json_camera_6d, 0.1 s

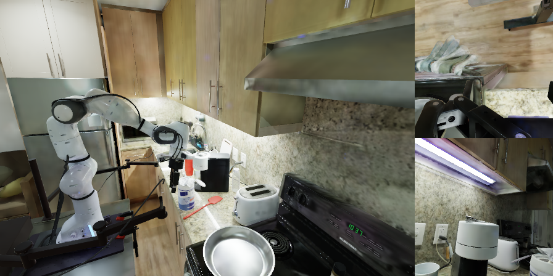R -178 265 982, -15 99 -1, -28 -3 96, 88. Camera 863, 0 -95 -30
{"arm": {"position": [-0.178, 0.265, 0.982], "rotation": [-0.947, -0.151, -0.285, -0.284, -0.031, 0.958], "gripper": 0.088}}

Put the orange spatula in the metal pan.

{"arm": {"position": [-0.177, 0.273, 0.993], "rotation": [-0.945, -0.125, -0.303, -0.300, -0.042, 0.953], "gripper": 0.083}}
